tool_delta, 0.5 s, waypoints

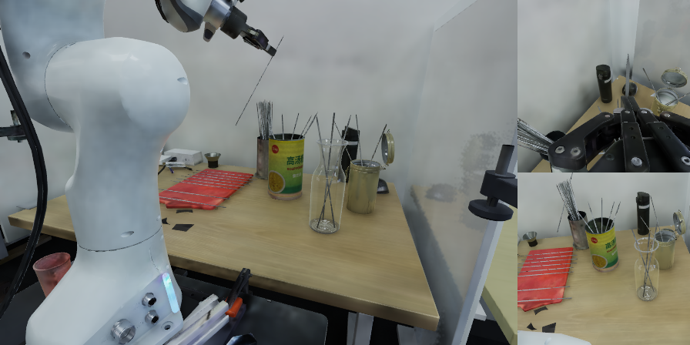R 41 -102 920, 81 50 31, 31 8 -95, 3. Camera 386, 0 31 95, 100 0 0

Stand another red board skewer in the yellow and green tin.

R583497558512525487497
